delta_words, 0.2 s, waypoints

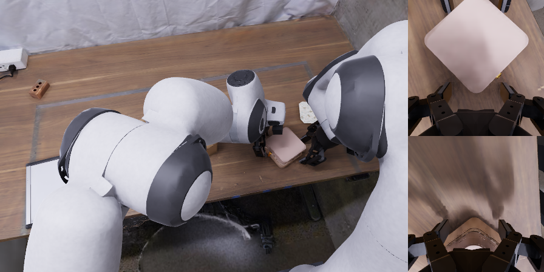R 326 872 440, -33 94 6, -18 0 -98, 71. L 199 869 463, 33 94 -6, -18 0 -98, 71. Camera 897, 0 87 49, 100 0 0

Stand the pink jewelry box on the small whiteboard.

R left 2 down 1 away 2 close 34 L right 3 down 2 near 1 tipaway 0 close 34
